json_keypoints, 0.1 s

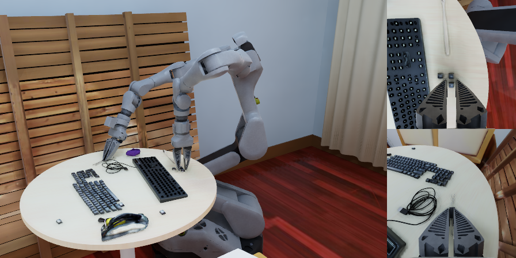R 530 185 18, 37 46 -81, 78 -62 0, 11. L 139 296 19, 0 3 -100, -94 -33 -1, 27. Base. Camera 101 1923 809, -1 -94 -34, -100 1 0
{"right": {"points": [485.6, 129.8, 114.4, 518.0, 194.9, 17.7, 542.0, 175.9, 17.8]}, "left": {"points": [139.3, 292.5, 138.5, 117.0, 288.5, 18.4, 161.1, 304.0, 18.8]}, "base": [0.0, 0.0, 0.000]}

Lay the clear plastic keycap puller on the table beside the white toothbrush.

{"right": {"points": [481.4, 129.7, 118.9, 515.0, 192.5, 21.5, 534.9, 176.7, 21.5]}, "left": {"points": [140.4, 292.3, 146.3, 116.8, 287.6, 26.4, 162.0, 303.5, 26.4]}, "base": [-0.1, 0.1, 0.000]}
